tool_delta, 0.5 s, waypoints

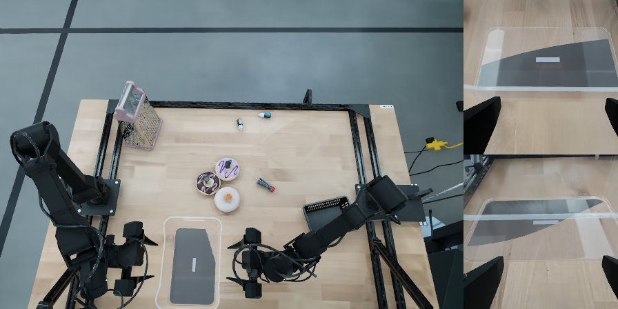R 2 976 88, -89 46 3, 3 0 100, 79. L -220 928 91, 70 71 -1, -3 1 -100, 79. Camera 1034, 0 91 41, 100 0 0

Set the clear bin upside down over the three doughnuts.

R501500510501500499501 L487501524500500500501
